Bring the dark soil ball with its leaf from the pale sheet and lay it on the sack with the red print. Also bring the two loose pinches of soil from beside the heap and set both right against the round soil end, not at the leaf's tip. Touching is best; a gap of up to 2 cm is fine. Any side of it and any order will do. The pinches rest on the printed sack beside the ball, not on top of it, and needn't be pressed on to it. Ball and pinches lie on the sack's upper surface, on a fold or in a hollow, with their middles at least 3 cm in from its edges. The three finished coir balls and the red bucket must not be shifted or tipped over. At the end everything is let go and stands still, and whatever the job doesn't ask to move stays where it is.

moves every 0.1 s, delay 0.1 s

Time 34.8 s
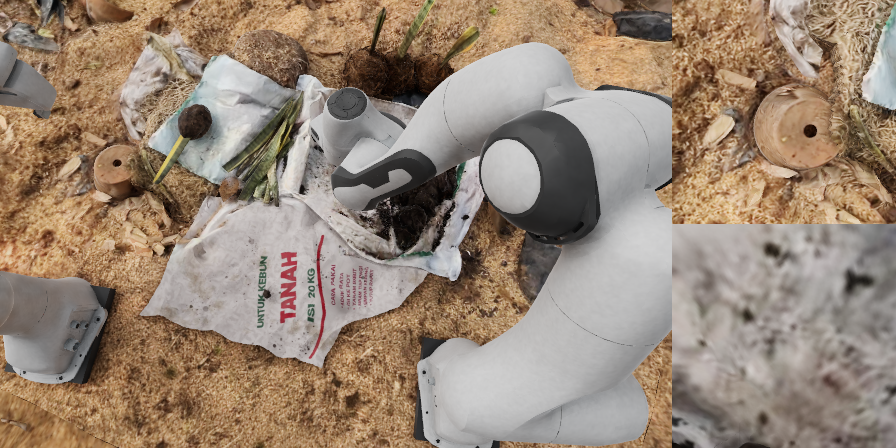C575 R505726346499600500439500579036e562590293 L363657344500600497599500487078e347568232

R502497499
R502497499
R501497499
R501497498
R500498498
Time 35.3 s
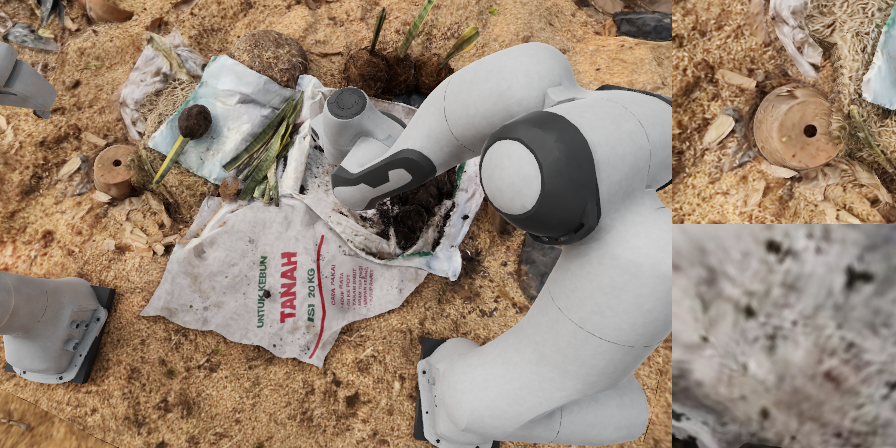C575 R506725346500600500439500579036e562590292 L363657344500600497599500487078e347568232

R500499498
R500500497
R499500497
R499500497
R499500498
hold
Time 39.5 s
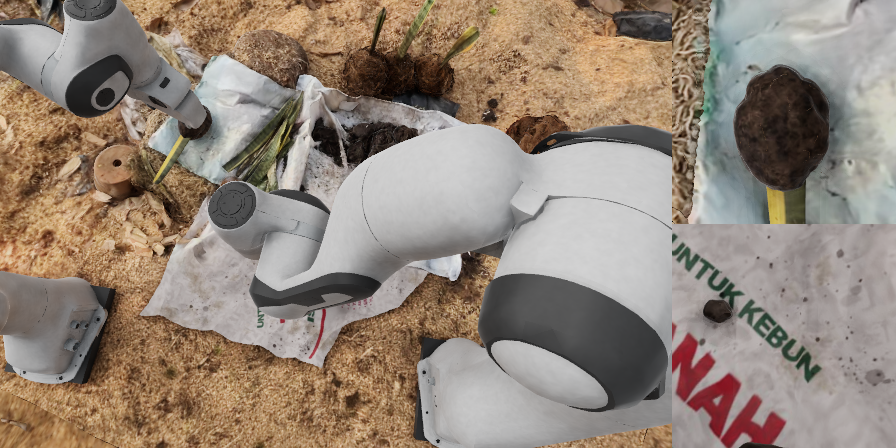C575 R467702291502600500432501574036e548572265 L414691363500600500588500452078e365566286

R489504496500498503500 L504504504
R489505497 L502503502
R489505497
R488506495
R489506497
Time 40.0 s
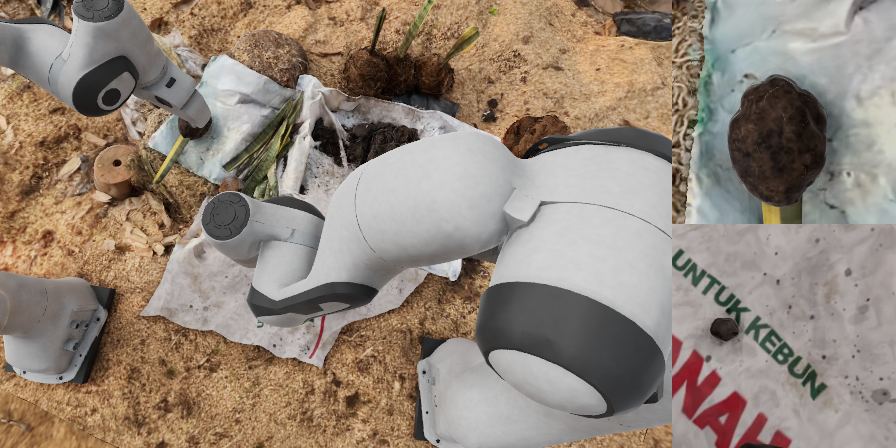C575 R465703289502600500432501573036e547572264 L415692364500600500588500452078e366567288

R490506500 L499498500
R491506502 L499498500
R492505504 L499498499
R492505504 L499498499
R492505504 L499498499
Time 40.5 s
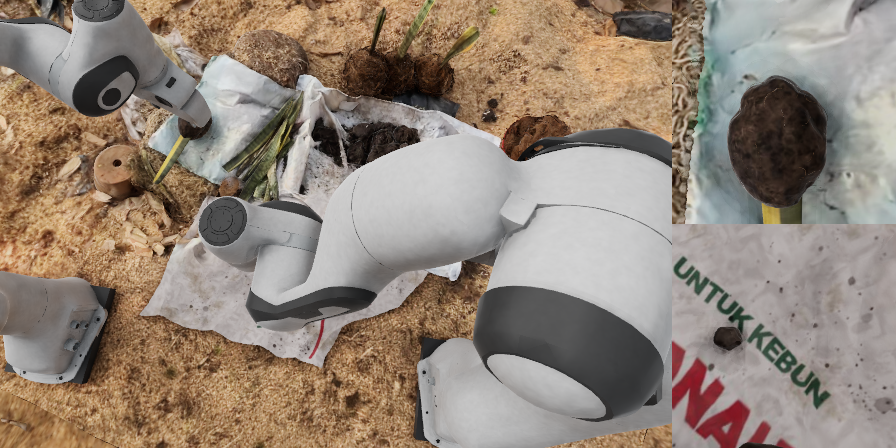C575 R465703288502600501431501573036e546573264 L415692364500600500588500452078e366567288

R493506503 L499498499
R494505501 L499498499
R494504501 L499498499
R495501501 L499498499
R496499502 L499498499
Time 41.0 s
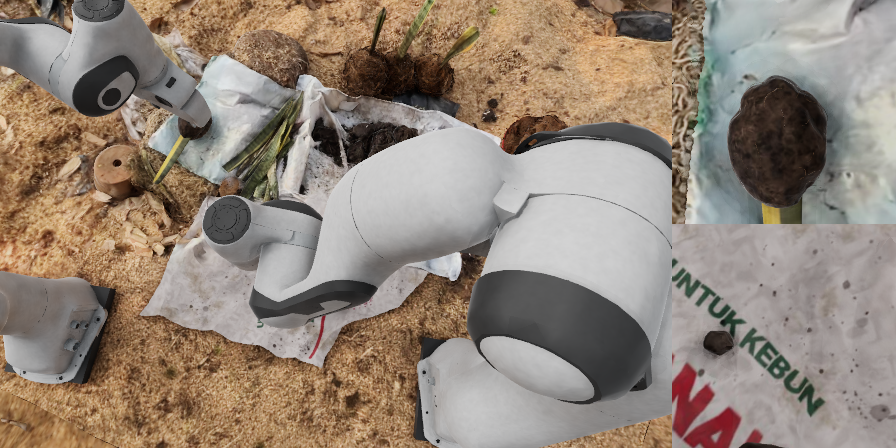C575 R464704288499600500431500573036e546574266 L415692364500600500588500452078e366567288

R498498501 L499498499
R500498501 L499498499
L499498499
R502499500 L499499499
R502499500
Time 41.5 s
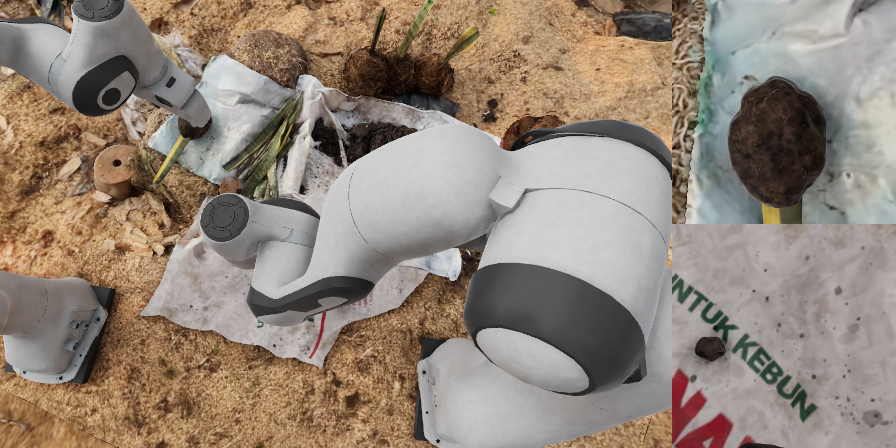C575 R462704288498600500431499573036e545574267 L416692364500600500588500452078e366567288

R502499500 L499500499
R502499500 L499500498
R502499500 L499500498
R502499500 L499500498
L499500498
L499500498
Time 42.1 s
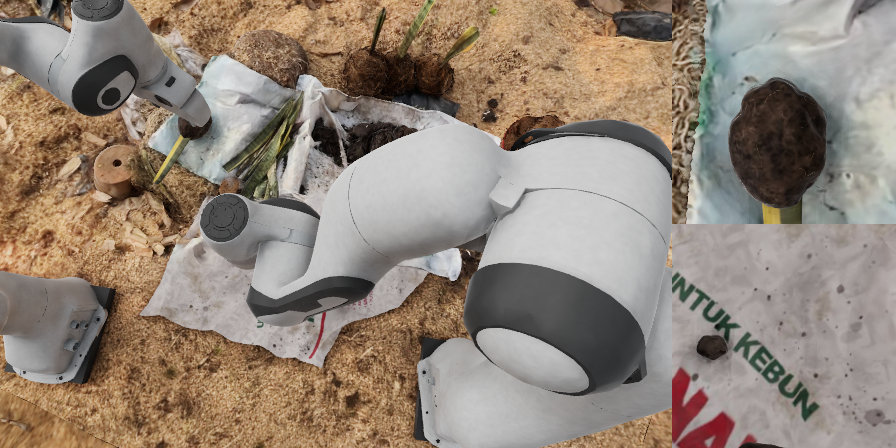C575 R463704288499600499431500573036e545574267 L415692364500600500588500452078e366567288

L500505503
L502510508
L505521516
L508531523
R498505496 L510541525
R496511492 L511548525
R494522489 L510551521
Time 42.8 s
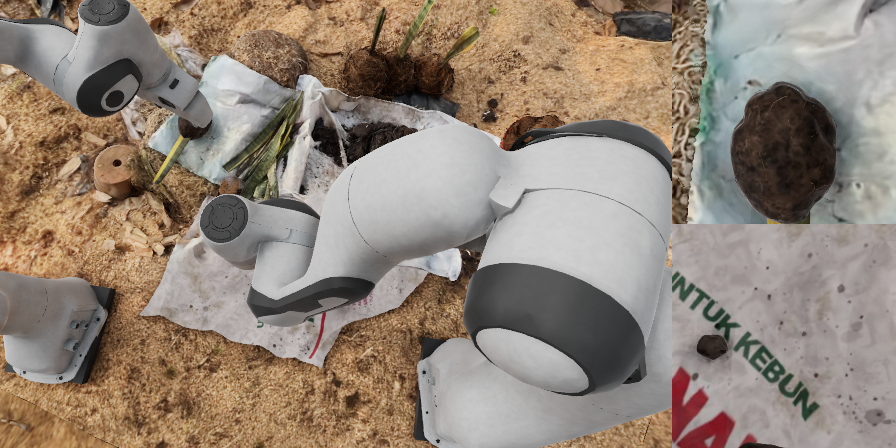C575 R463705288499600500431499572036e545574267 L415696366499600501588502452078e367569291

R493531488 L509549517
R492530490 L508538514
R492532493496501502500 L507529512
R492531497496501502500 L507521512
R492529499496501502500 L507517511
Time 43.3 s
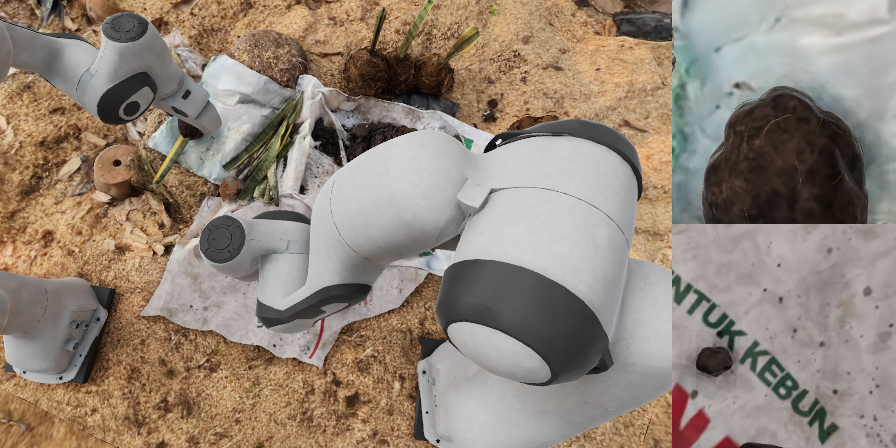C575 R463711285501600503431499572036e541577269 L416707368499600499588501452078e371574301

R492526499496500502500 L506515511
R492523499496500502500 L506517511
R492521499497500502500 L506518511
R493519499497501503500 L506520510
R493519498497501503500 L506519510
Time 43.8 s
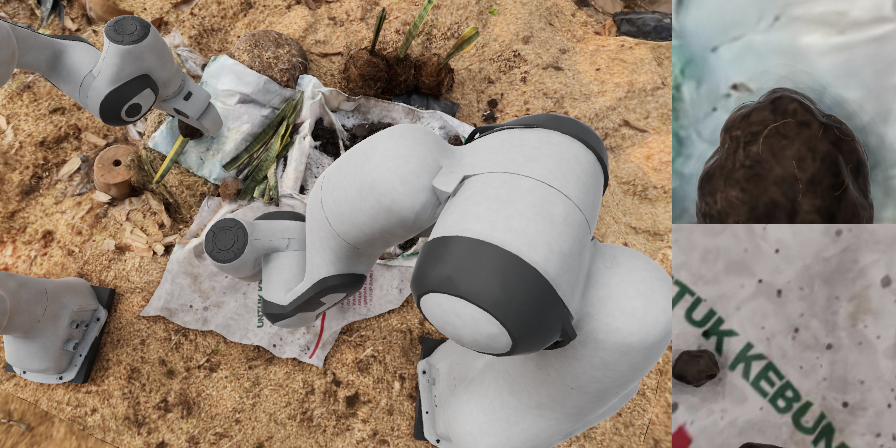C575 R462717285502600502431500572036e538581273 L416709368499600500588501452078e371575302

R493519498497501502500 L506517510
R493518498497500502500 L506514511
R493515498497500502500 L506513511
R493512498497500502500 L505512509
R494510498497501502500 L503510506
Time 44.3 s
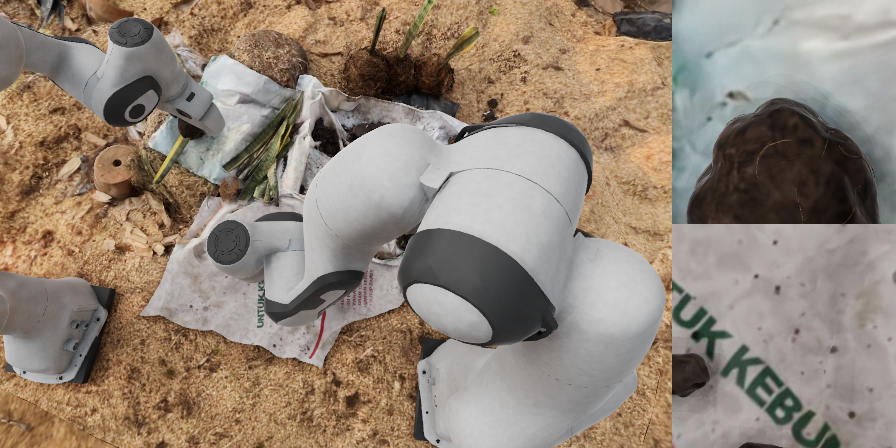C575 R462720285502600502431500572036e536583274 L417711369499600500588501452078e372576304

R494509498497501503500 L502507503
R495508498498501502514 L500502501500500499495
R497507499498500501513 L500498500500500499495
R498504499499500501508 L499496498500501500494
L500496498500501500494
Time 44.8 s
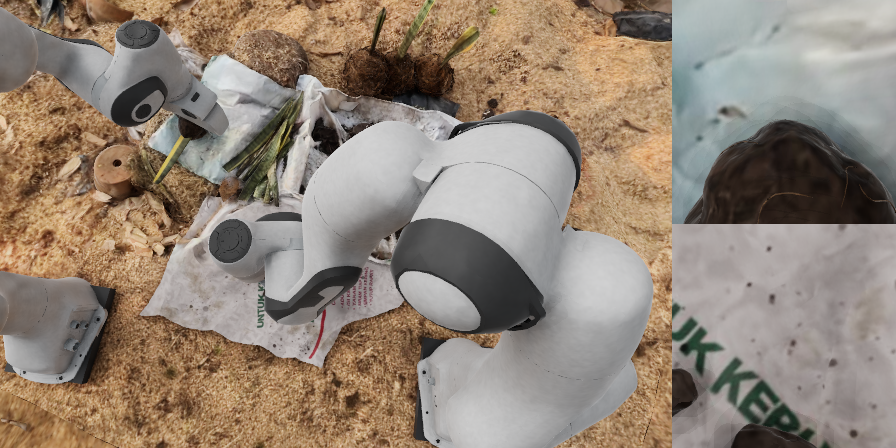C575 R461723285500600500431500573050e535585276 L418714371500600500588500453072e374578307

L500496498500501500495
R501497501 L500496498500501500494
R501497501 L499496498500501500494
R501497501 L499496498500501500495
R501498500 L499496498500501500494
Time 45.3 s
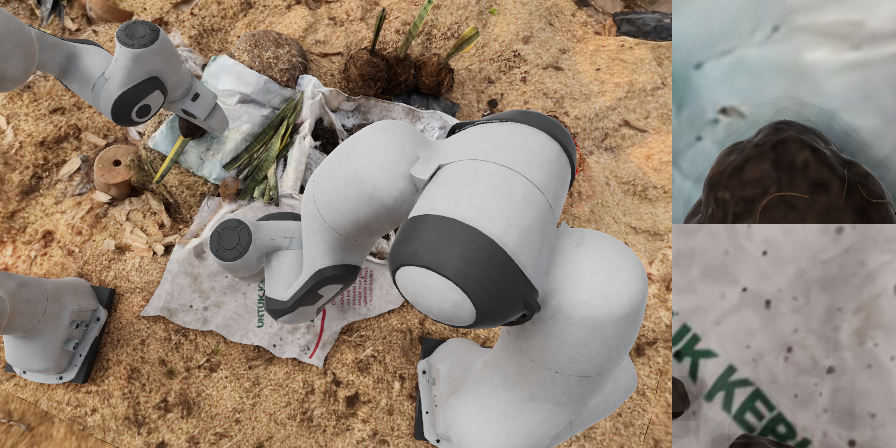C575 R460723285499600499431500573048e534586277 L418714371500600500588500453067e374578307

R502498500 L499496498500501500507
R502498500 L499496498
R502498500 L499496498
R502498500 L498496498
R502498500 L497497499
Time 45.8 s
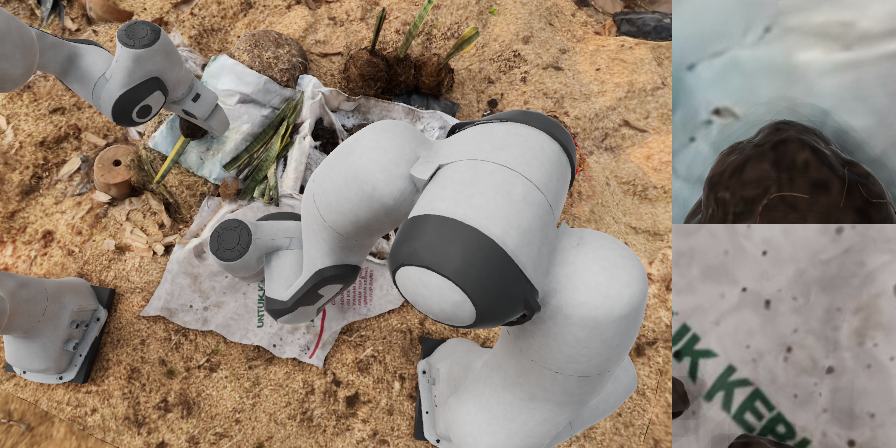C575 R460723285499600499431500573048e534586277 L419714371500600500588500452067e374578307

R502498500 L496497499
R502498500 L497498499
R502498500 L497499500
R502498500 L498500500
R502499499
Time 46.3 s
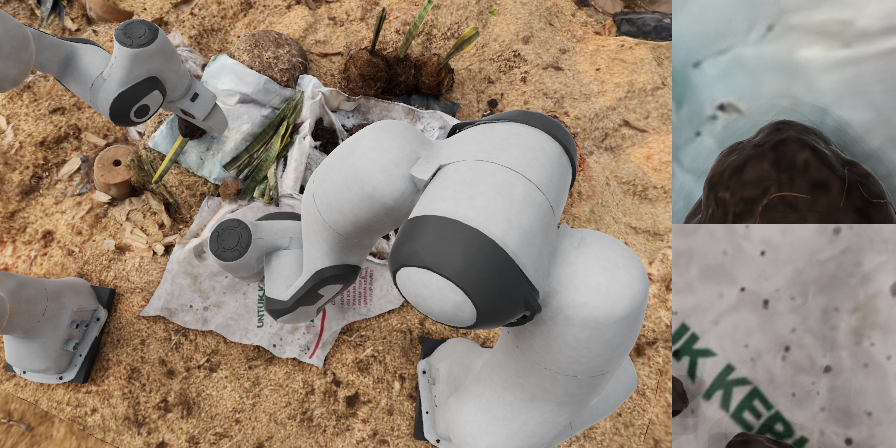C575 R460723285499600500431500573048e535585277 L418713370500600500588500452067e373578306

R502499499
hold
hold
hold
R500493500 L501494500
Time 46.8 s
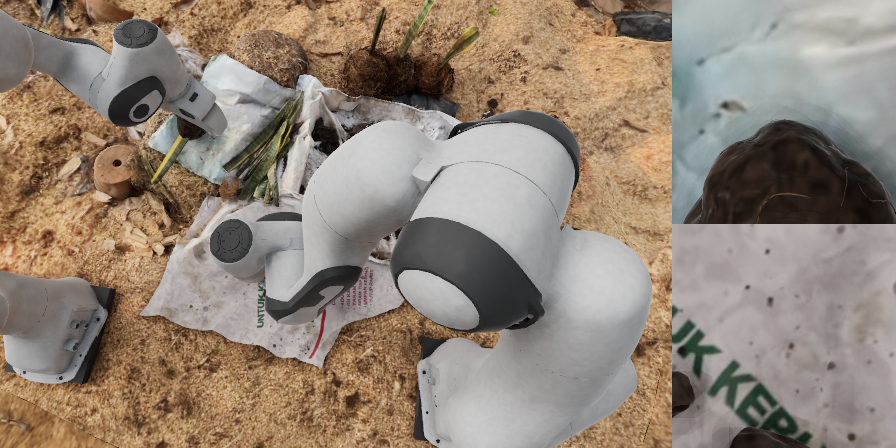C575 R461723285499600500431499572048e535584276 L418713370500600500588500452067e373577306

R500485500 L501487501
R500472500500499499500 L501473500500501499500
R501461499 L502460499500502499500
R507445499499495499508 L505449486500506499500
R513434499499492499508 L508443472500510499500
R526439500499491499511 L510455459500510499500
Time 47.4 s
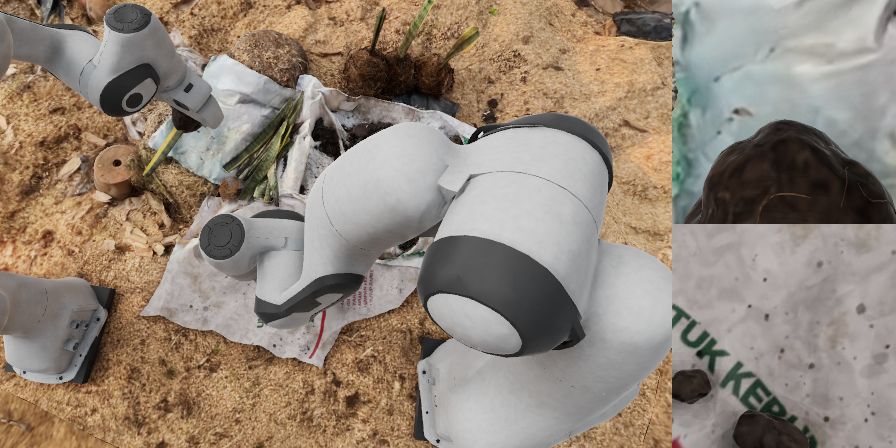C575 R459712285498600500430499571053e540579271 L418703370499600500585501448067e370573300

R536447500500491498506 L511470450500509499500
R543457500501491498505 L511484448500508498500
R534472499501494498500 L508494461499505498500
R537479500502494498506 L509499463499505498500
R540483499501494498506 L511500464500505498500
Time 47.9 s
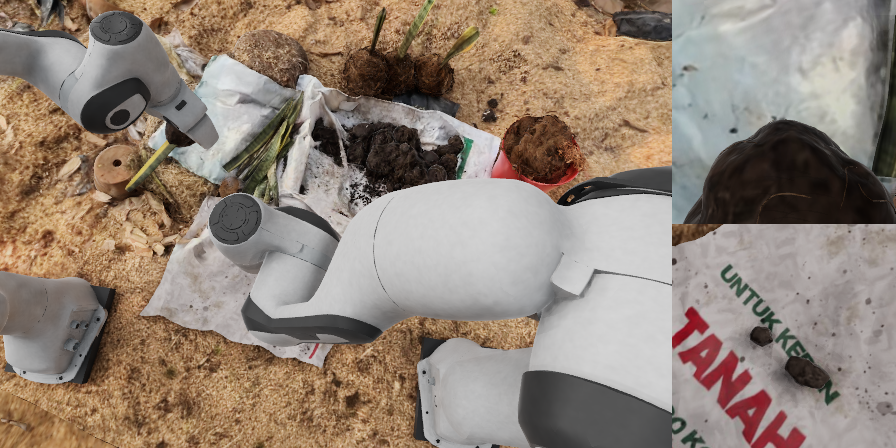C575 R469695285498600499423499564063e550567250 L421693354498600500578501438067e367566285

R545483499501493499500 L514500459500506497500
R536485501503494499500 L514498467501504497500
R537484501504494499506 L514497464501504497500
R537483497502494499506 L514496463501504497500
R540483496500493500500 L515496458501505497500
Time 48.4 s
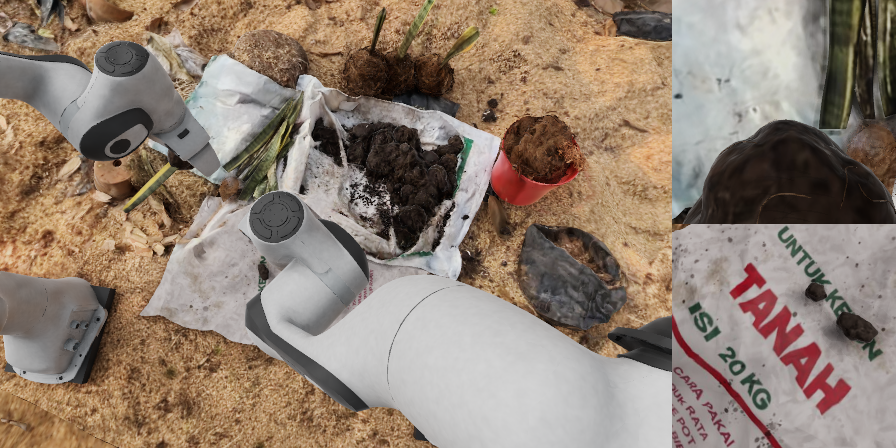C575 R486690285501600500419500559072e552564225 L424694340497600499573501431067e366565278

R530486496500494501500 L513496466502504497500
R528487495500494501500 L514496464502504497500
R526488494499494501500 L514496462502504497500
R529489493498493501500 L516497457501505497500
R524490494498494502506 L517497452501505497500
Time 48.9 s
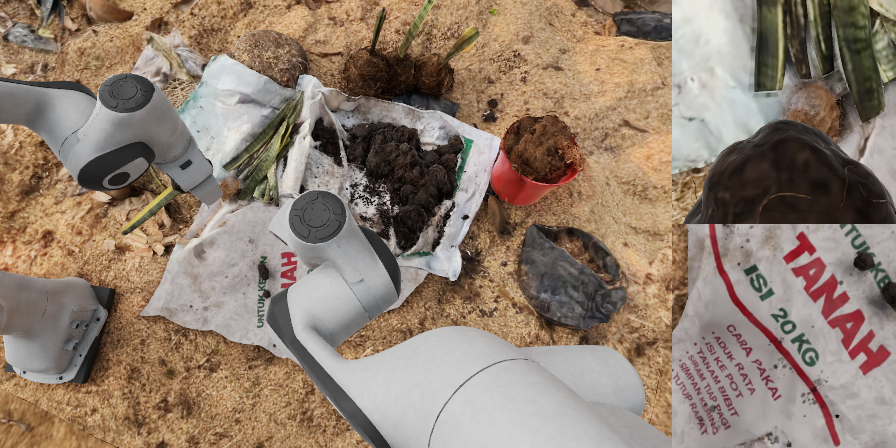C575 R498687286502600502417500555072e557565212 L427695328497600499567501426067e366564272

R518491494498495502506 L518496450501505496500
R513492493498496502500 L517496451501505496500
R506494493498496502500 L517496451502505496500
R501495493498497502500 L516496452502506497500
R497497494497497502500 L517496452502505497500
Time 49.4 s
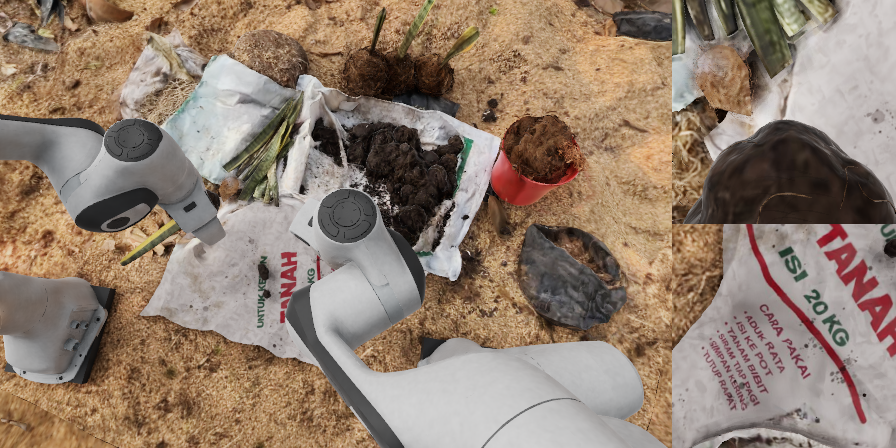C575 R506684286502600503415500553077e561567204 L432695308497600499558501419067e364563264

R495498494497497502500 L517496451501504497500
R495498494497497502500e497502494 L518496451501504497500
R495498494497497502500e497502494 L518497452501504496500
R495498495497498501500 L518499451501504496500
R496498498 L517501454501504496500
